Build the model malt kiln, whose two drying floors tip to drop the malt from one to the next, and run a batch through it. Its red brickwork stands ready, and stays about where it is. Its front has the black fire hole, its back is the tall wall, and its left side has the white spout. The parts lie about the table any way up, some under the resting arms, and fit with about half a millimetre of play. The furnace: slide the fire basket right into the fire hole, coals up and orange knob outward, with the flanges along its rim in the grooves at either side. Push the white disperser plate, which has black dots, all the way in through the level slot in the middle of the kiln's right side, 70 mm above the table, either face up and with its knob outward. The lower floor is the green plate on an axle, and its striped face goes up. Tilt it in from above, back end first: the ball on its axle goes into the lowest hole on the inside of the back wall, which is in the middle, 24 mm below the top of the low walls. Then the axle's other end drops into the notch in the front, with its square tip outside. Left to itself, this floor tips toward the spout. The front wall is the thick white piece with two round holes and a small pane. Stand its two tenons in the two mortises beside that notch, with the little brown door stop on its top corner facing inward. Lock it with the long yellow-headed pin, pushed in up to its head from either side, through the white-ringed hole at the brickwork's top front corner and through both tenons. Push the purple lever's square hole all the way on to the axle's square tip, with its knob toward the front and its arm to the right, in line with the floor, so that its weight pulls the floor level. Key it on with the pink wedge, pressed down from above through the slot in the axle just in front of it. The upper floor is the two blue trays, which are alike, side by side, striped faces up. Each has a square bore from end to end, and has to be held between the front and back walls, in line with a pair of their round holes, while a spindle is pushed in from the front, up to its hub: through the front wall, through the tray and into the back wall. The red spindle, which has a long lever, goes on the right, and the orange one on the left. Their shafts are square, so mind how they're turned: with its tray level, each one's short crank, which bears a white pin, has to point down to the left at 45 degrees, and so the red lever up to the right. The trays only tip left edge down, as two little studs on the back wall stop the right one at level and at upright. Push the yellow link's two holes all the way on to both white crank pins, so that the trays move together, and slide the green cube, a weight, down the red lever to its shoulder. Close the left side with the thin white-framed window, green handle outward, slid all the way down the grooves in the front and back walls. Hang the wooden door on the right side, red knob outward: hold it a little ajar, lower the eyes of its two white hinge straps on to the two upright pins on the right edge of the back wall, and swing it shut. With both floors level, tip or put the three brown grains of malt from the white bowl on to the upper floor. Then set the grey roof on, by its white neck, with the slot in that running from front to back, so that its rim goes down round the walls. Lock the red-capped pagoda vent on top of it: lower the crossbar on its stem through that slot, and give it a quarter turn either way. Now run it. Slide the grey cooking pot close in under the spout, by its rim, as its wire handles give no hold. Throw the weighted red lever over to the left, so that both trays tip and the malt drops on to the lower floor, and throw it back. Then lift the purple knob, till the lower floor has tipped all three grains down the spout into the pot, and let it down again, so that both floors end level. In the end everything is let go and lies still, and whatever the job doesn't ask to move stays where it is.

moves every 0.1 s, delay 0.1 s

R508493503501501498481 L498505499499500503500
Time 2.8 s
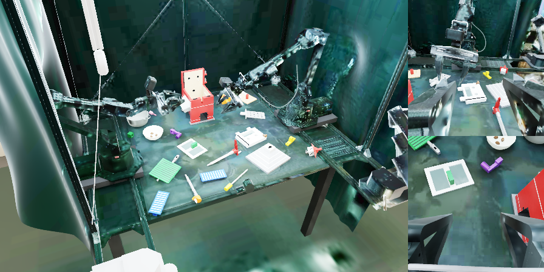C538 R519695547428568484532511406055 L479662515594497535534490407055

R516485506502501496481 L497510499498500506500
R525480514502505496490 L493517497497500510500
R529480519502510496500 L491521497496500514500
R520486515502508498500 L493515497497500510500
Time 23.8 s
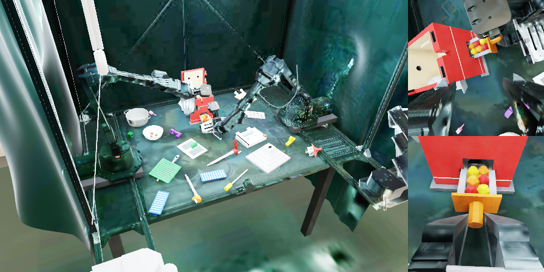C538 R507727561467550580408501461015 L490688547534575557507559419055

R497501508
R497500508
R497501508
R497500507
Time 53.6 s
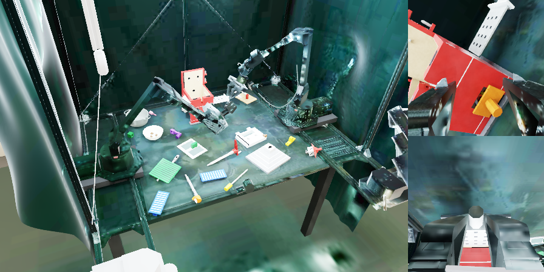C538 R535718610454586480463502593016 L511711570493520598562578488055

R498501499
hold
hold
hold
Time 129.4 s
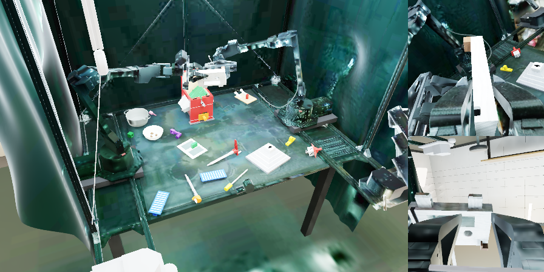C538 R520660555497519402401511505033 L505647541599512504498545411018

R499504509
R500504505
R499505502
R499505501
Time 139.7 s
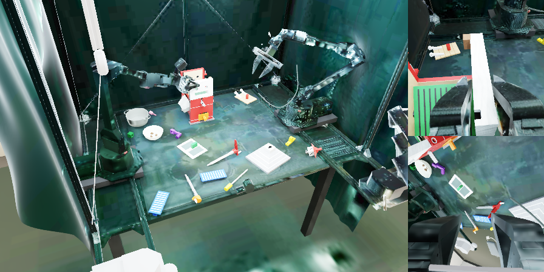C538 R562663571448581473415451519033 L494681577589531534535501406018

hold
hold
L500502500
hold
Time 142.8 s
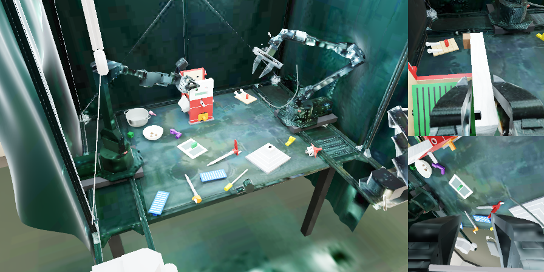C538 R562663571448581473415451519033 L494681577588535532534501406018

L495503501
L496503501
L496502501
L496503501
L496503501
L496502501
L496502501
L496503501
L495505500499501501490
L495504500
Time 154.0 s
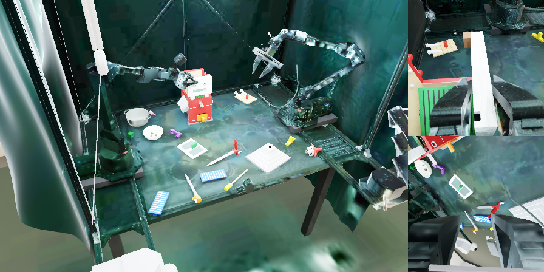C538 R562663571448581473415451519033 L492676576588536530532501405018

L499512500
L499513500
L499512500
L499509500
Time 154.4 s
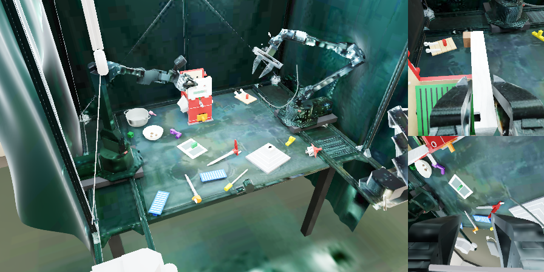C538 R562663571448581473415451519033 L492679576588536530532501405018

L499509500
L499508500
L499505500
L500503500
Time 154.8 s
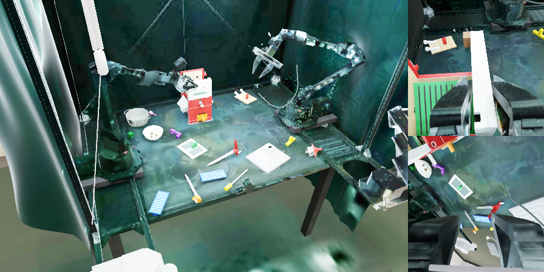C538 R562663571448581473415451519033 L492680576588536530532501405018

L500503500
L500503500
L499503500
L499503500
L499503500
hold
hold
L500500500
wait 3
L501500500
L502501501499500501490
L503502501499500502490
L504502501499500503490
L504502500
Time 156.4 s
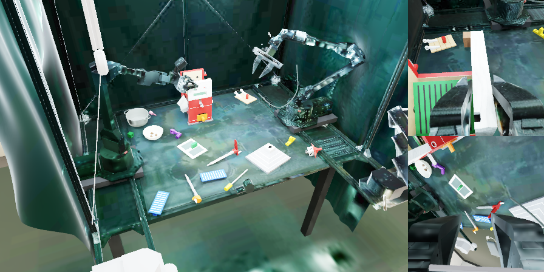C538 R562663571448581473415451519033 L493681576588538530532501405018

L503501501
L502501501
L502501501
L502501501
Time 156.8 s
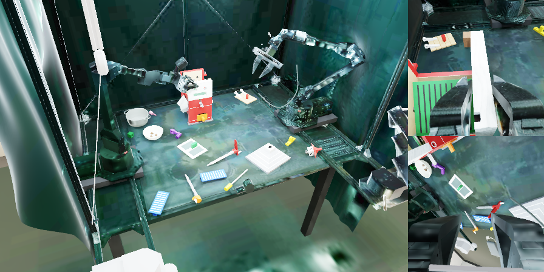C538 R562663571448581473415451519033 L493681576587539530532501405018

L502501501
L502501501
L502501501
L501499500500500500538
L501498499500500500538
L501497499500500499530
L501497499499500499510
L496494497
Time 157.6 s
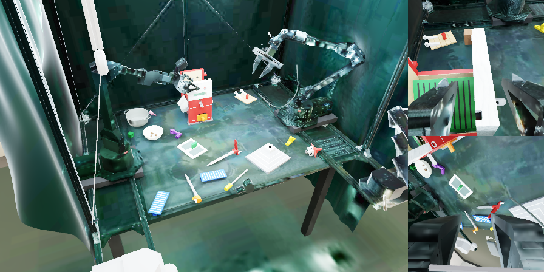C538 R562663571448581473415451519033 L492682576587540530532501405054

L490493496
L485480494500500497500
L482470492499500496500
L502457493495501493500
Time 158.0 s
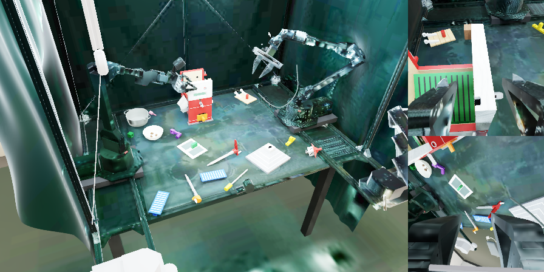C538 R562663571448581473415451519033 L488679574587540529532499405054

L523449495491502490500
L538440495490503488500
L543437491490504488500
L543439488490505489500
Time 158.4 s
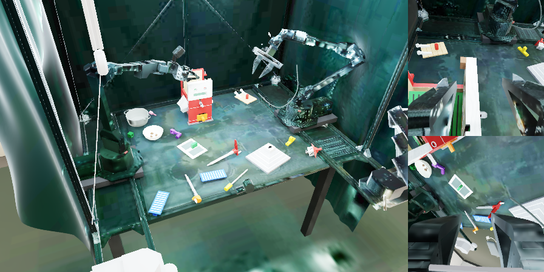C538 R562663571448581473415451519033 L496663573591533523531480407054

L542439485489505489500
L540439482489505489500
L538439479489505490500
L536439476488505491500
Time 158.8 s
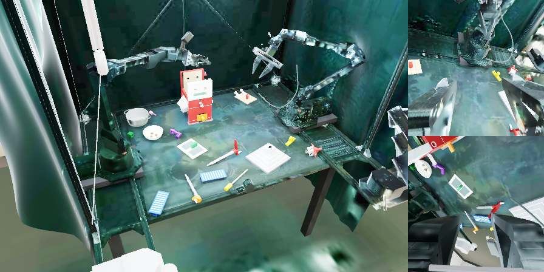C538 R562663571448581473415451519033 L509645569595526515525461411054

L535439473487505491500
L533455467488507495500
L531470463489507498500
L527481467491507500500
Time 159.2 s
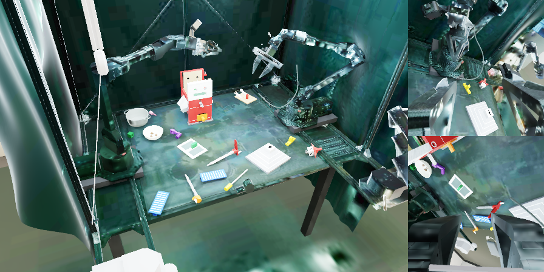C538 R562663571448581473415451519033 L520631560597523505518444419054

L524495468493506503500
L521507468493506506500
L520513467494506507500
L519515466494506508500
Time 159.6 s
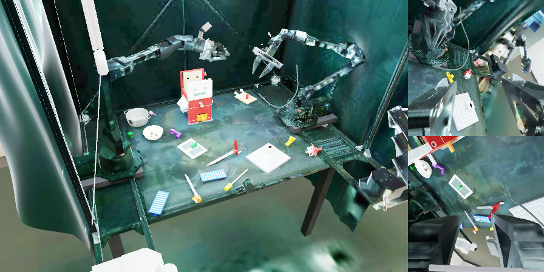C538 R562663571448581473415451519033 L527636550595531497518436425054

L518517466494506508500
L517518466495506508500
L512509476497504505500
L511510475497504506500
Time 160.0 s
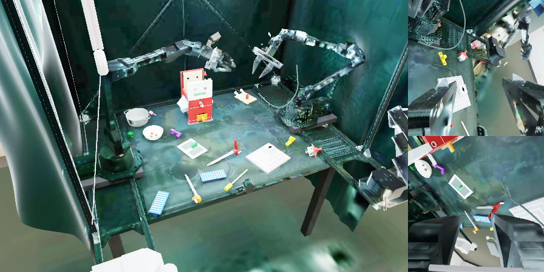C538 R562663571448581473415451519033 L532644540591541489522432430054

L510515473497504507500
L512519466496505509500
L512521463496505510500
L511523463496504511500
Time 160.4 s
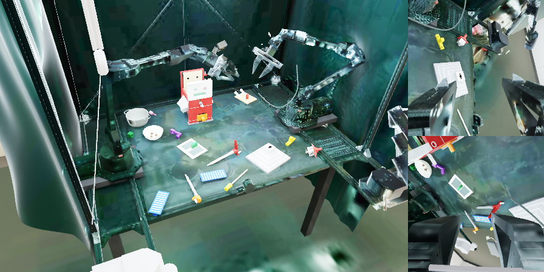C538 R562663571448581473415451519033 L535652532585550483528431433054

L509524464496504511500
L507524463497503511500
L506524463498503511500
L506524463498503511500
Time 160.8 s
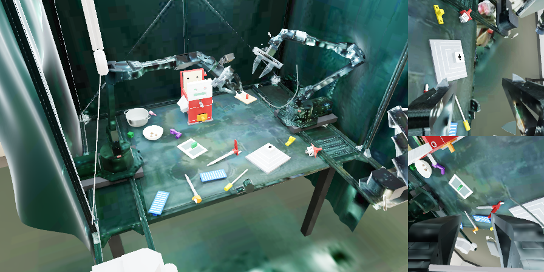C538 R562663571448581473415451519033 L537662521576562479537433436054

L504514475499503506500
L502513475499502506500
L501517472499501509500
L502523464499502511500
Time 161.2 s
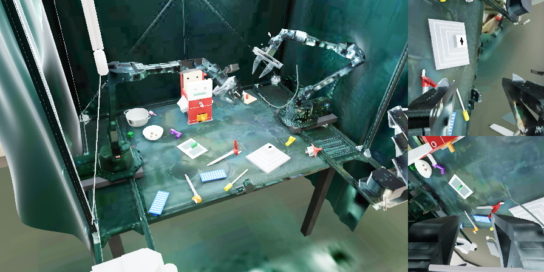C538 R562663571448581473415451519033 L537670513568570477544436437054

L502513471500503507500
L500513473501502507500
L499517472501501509500
L498522466501501510500
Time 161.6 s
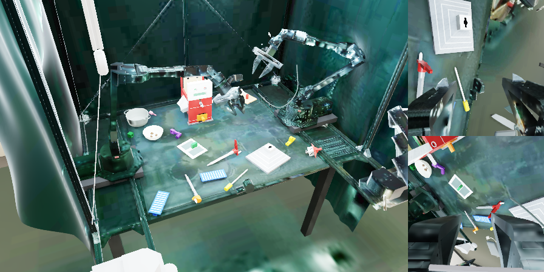C538 R562663571448581473415451519033 L537677505559577476551442437054

L499514473501502507500
L498514474503501507500
L496517473503500508500
L495521466504500510500
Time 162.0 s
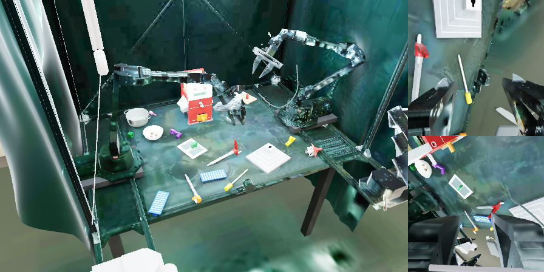C538 R562663571448581473415451519033 L536685496549584478558449437054

L497512473503501506500
L496513474504501506500
L494516473506499507500
L491521467507499509500
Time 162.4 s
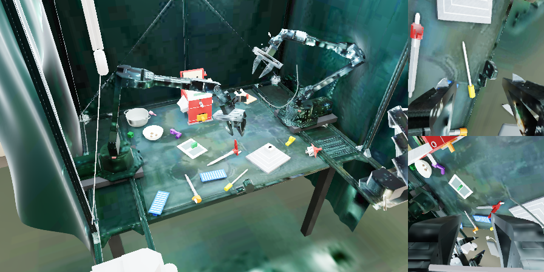C538 R562663571448581473415451519033 L534692488540590482565459436054

L494513473505501506500
L494513474506501505500
L491515474508499506500
L489520468510498507500
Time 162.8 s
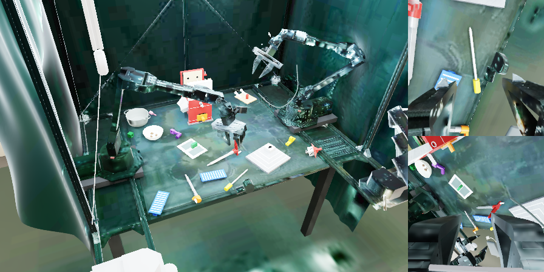C538 R562663571448581473415451519033 L531699480531595490570470435054

L492512473507500504500
L492511475509500502500
L490513474511498502500
L489516469513499503500
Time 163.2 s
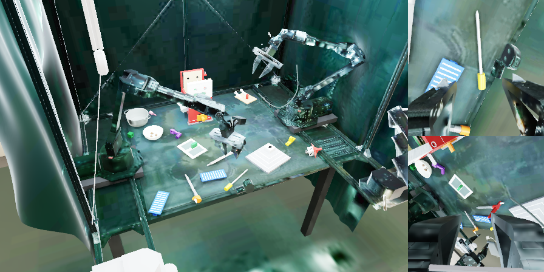C538 R562663571448581473415451519033 L527706472525597502574482435054

L487516463514500501500
L487515464516500498500
L490511470514500497500
L491509472513501495500
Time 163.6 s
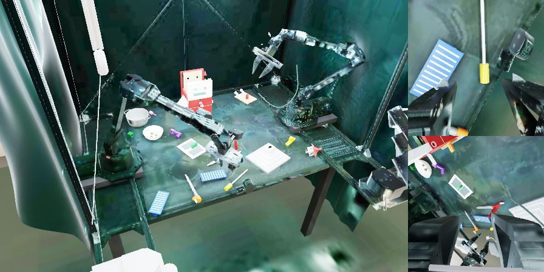C538 R562663571448581473415451519033 L523713460523595519576495435054

L493507476512500494500
L494506477510501494500
L496503480508502495500
L499504489505502496500
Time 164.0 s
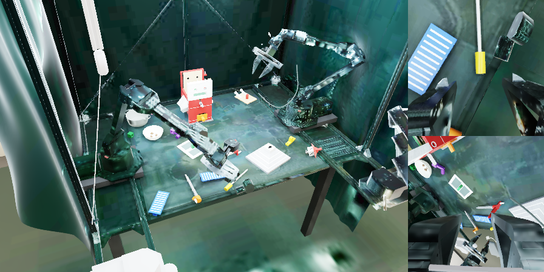C538 R562663571448581473415451519033 L520717453528591531576499435054

L502505496503501497500
L503505499
L504504499
L504504499
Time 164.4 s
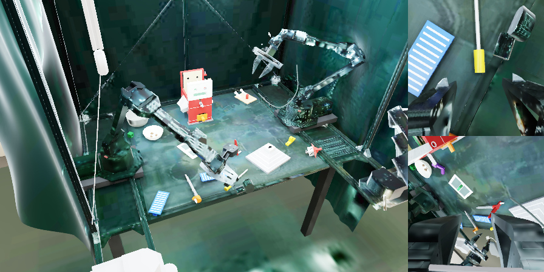C538 R562663571448581473415451519033 L521720453529590533576500434054

L504504500
L504503500501501497500
L504500500
L503497499
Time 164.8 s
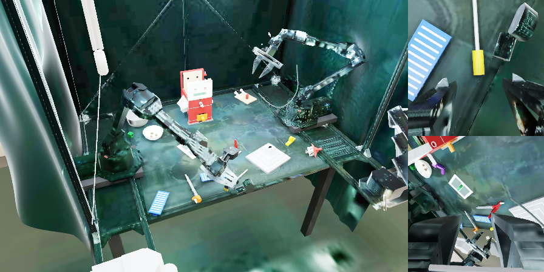C538 R562663571448581473415451519033 L521723453530589534575500434054

L502496499
L501495498
L501495499
L501495498
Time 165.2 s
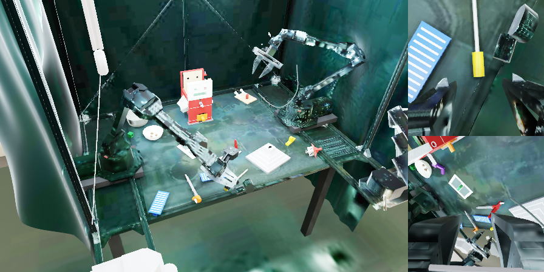C538 R562663571448581473415451519033 L522723453531589534575500434054

L501496498
L501496498
L501496498
L502499499499500500483
L503502500499500500483
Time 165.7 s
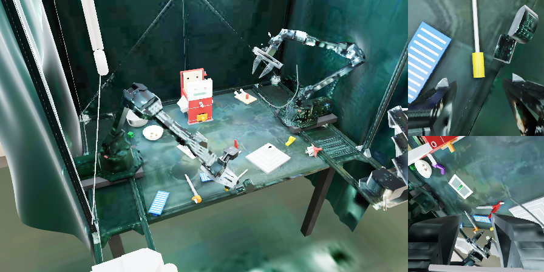C538 R562663571448581473415451519033 L522723453531589534575499434047

L503503501499500500490
L504505503
L505508504
L504508505
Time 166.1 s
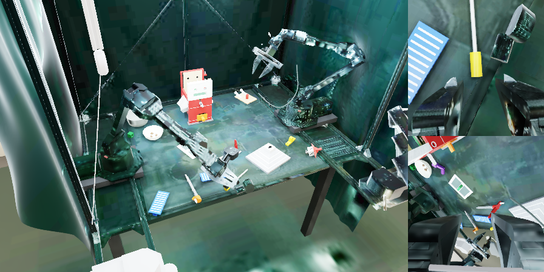C538 R562663571448581473415451519033 L522723453532589533575498433038

L504510506
L505511507
L504511507
L504511507
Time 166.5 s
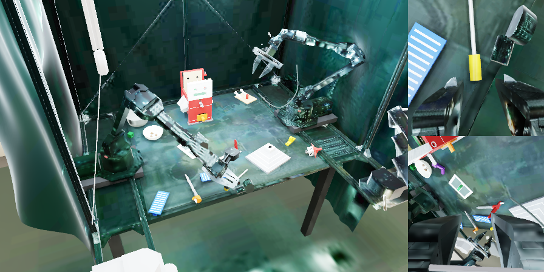C538 R562663571448581473415451519033 L523725454532589533575498433038

L504511507
L504511506
L504511506
L504511507
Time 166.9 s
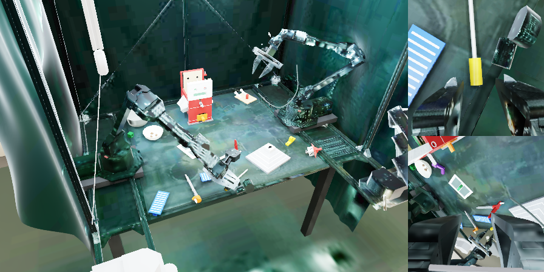C538 R562663571448581473415451519033 L524727455532589533574498433038

L504512507
L505512507
L505512506
L504512507
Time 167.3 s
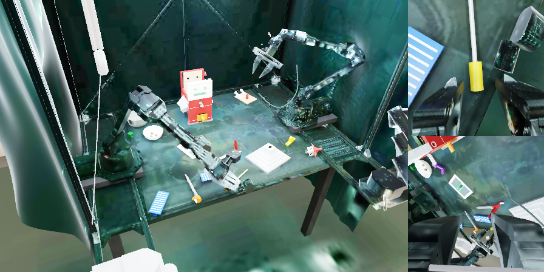C538 R562663571448581473415451519033 L525730456532589533574498433038

L504509506
L503507505
L502505504
L502504504
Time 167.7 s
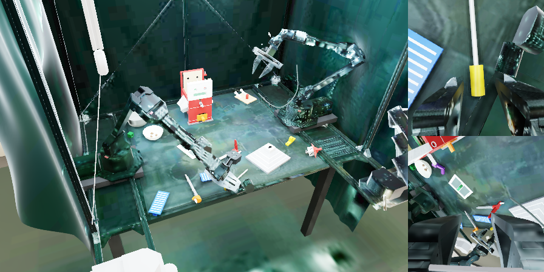C538 R562663571448581473415451519033 L525731456532589533574498433038

L502504504
L502502502
L502501502
hold
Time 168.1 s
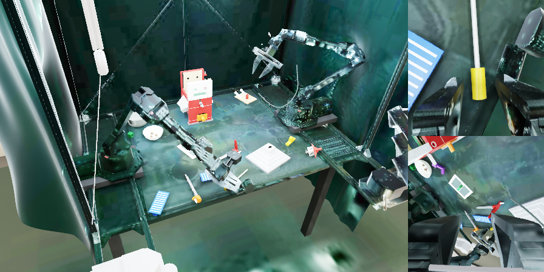C538 R562663571448581473415451519033 L526732457531589533575499434038

hold
hold
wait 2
L499501499500500500462
L499501500500500500462
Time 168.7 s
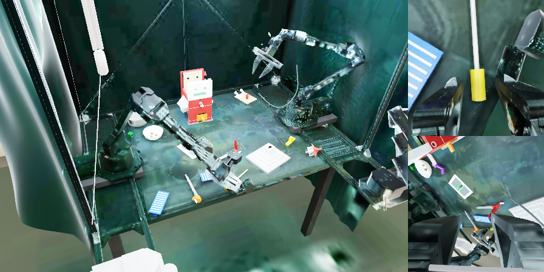C538 R562663571448581473415451519033 L526732457531589533575499434023

L500500500500500500477
L500500499500500500485
L499501500500500500485
L499501500500500500485
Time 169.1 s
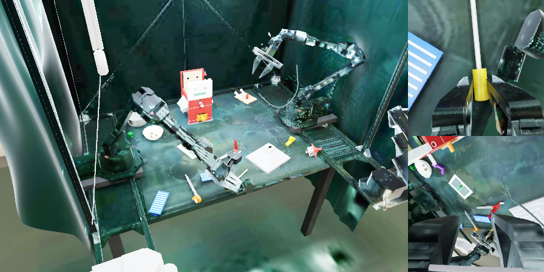C538 R562663571448581473415451519033 L526732457531589533575498434015

L500500500
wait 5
L499491500
L499482501
L501466507500499500490
L504450513500498499490
L507441524499497498490
L508438532499496498490
